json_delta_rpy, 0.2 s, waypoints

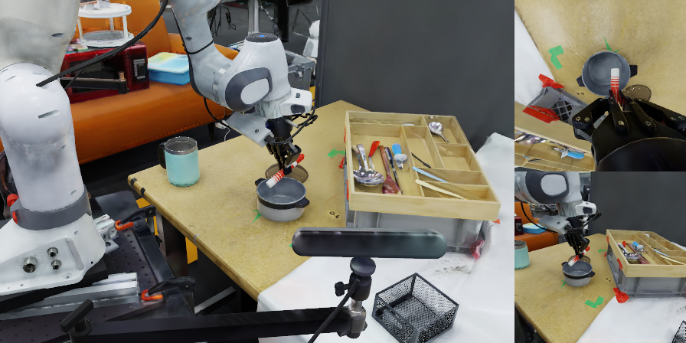R 533 68 107, 20 2 -98, -14 99 -1, 16. Camera 10 -830 710, 38 77 -51, 90 -44 0

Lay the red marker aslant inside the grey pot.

{"arm": {"position": {"x": -8.1, "y": -12.9, "z": 6.6}, "rotation": {"roll": 0.5, "pitch": -1.0, "yaw": -0.1}, "grip": 0.01}}
